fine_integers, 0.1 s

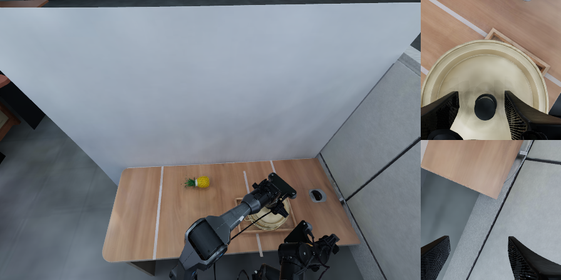R 64 -341 160, 12 -76 -64, 41 -55 73, 69. L 259 -194 135, 21 -29 -93, -80 -60 0, 55. Camera -72 59 936, 65 -1 -76, -3 -100 -1
6428,-34098,16036,22031,5421,-925,6905,25912,-19421,13535,26295,-13045,4872,5507

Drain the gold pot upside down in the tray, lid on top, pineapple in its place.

6421,-34105,16032,22030,5423,-928,6980,24517,-17569,18008,26243,-13112,4938,5538
